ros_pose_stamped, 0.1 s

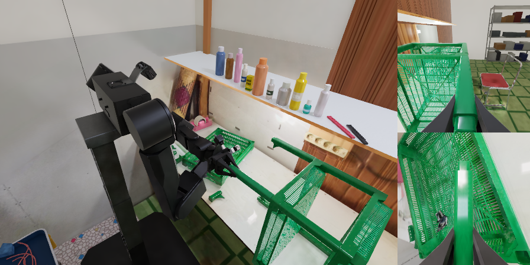R 417 -80 144, 43 45 -78, -7 -85 -52, 20. L 224 -356 385, 6 -100 0, -100 -6 -1, 20. Camera -181 -690 900, 49 66 -56, 80 -59 0
right_pose: {position: {x: 0.4168, y: -0.0795, z: 0.1437}, orientation: {x: -0.940, y: 0.092, z: -0.203, w: 0.258}}
right_gripper: {position: 0.0202}
left_pose: {position: {x: 0.2242, y: -0.3559, z: 0.3852}, orientation: {x: 0.513, y: -0.486, z: 0.517, w: 0.483}}
left_gripper: {position: 0.0203}

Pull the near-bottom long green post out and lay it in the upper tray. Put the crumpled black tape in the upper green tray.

right_pose: {position: {x: 0.4328, y: -0.0486, z: 0.1386}, orientation: {x: -0.948, y: 0.035, z: -0.179, w: 0.261}}
right_gripper: {position: 0.0000}
left_pose: {position: {x: 0.2208, y: -0.3488, z: 0.3851}, orientation: {x: 0.518, y: -0.477, z: 0.525, w: 0.479}}
left_gripper: {position: 0.0000}
